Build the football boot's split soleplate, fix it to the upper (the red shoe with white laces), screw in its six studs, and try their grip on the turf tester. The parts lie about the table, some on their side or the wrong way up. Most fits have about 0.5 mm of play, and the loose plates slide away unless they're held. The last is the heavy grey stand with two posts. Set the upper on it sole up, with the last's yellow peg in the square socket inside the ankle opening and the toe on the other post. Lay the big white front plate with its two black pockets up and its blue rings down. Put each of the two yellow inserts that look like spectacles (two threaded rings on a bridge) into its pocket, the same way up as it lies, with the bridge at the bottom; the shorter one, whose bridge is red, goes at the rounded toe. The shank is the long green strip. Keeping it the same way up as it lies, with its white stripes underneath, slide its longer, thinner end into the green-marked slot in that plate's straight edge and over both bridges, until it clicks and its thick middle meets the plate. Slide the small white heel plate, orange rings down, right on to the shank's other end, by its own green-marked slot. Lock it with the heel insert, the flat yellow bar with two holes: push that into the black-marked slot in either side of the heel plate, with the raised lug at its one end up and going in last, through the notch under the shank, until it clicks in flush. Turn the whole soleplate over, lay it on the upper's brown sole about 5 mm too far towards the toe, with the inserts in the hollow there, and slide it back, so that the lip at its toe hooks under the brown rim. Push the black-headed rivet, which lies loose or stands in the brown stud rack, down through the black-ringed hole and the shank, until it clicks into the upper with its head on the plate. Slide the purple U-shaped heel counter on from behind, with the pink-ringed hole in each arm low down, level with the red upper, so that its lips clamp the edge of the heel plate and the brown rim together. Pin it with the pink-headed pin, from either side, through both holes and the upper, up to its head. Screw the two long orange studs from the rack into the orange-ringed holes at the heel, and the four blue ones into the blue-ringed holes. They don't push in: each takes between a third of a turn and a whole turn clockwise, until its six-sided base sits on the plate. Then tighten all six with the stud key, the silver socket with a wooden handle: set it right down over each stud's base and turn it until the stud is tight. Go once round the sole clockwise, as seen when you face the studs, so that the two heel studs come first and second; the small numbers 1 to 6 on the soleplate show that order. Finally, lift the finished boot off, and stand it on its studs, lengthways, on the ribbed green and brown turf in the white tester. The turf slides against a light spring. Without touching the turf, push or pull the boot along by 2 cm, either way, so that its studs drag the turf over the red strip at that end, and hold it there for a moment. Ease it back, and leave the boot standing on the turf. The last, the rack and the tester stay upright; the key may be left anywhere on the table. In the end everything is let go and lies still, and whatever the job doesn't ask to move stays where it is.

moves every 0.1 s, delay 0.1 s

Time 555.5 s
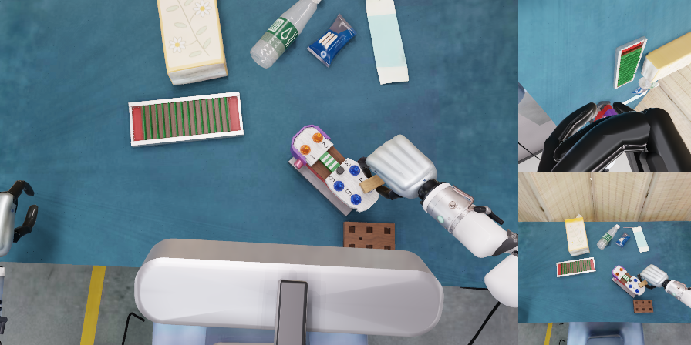C579 R553741290460587472442499581023e601640233 L395736283563567540495453588017e377666214

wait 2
R501503500499501500500
R501506500
R502507499
R502505498499500500489
R502504498498500500489
R502503498499500499495
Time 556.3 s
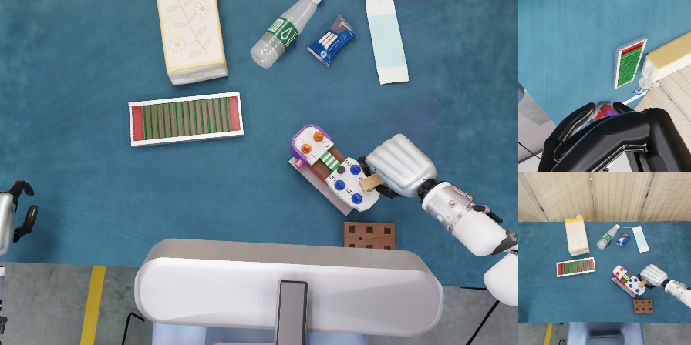C579 R553742291458587472442499582023e601641233 L395736283563567540495453588017e377666214

R502503498
R502503497
R502503497
R502503498499501500483
R502503498
